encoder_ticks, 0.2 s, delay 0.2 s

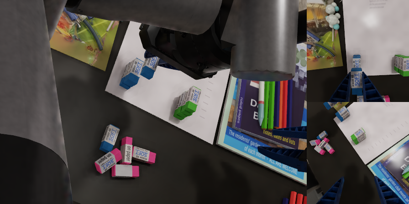R joints -35 -70 35 -105 -89 65 -110, 363 -194 134, 10 46 -88, 81 -56 -21, 54. L joints -68 29 -62 -90 52 85 21, 418 27 97, 25 -1 -97, -4 -100 0, 17. Camera 34 275 708, 43 -36 -83, 25 -83 49
1649,1253,2442,848,1030,2786,800,54,1274,2376,1346,1028,2641,3017,2292,17

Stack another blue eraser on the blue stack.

1648,1253,2442,848,1030,2787,800,54,1288,2370,1338,1048,2624,2989,2298,10
